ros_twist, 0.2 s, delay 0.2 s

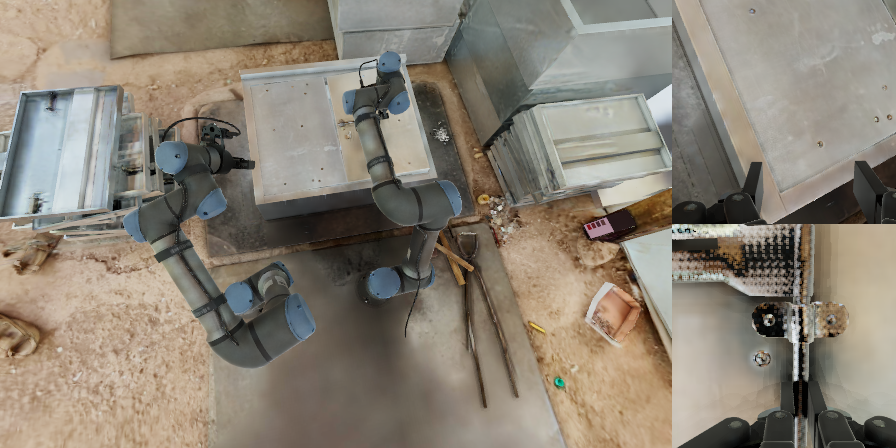R 698 -355 309, 6 -10 -99, 100 7 5, 10. L 407 185 490, 40 -36 -84, -34 -91 23, 56. Camera -109 -14 1374, 30 -9 -95, -11 -99 5

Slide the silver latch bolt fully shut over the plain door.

right_twist: {linear: {x: 0.005, y: -0.011, z: -0.038}, angular: {x: 0.17, y: 0.01, z: 0.01}}
right_gripper: {position: 0.000}
left_twist: {linear: {x: 0.000, y: 0.000, z: 0.000}, angular: {x: 0.00, y: 0.00, z: 0.00}}
left_gripper: {position: 0.057}
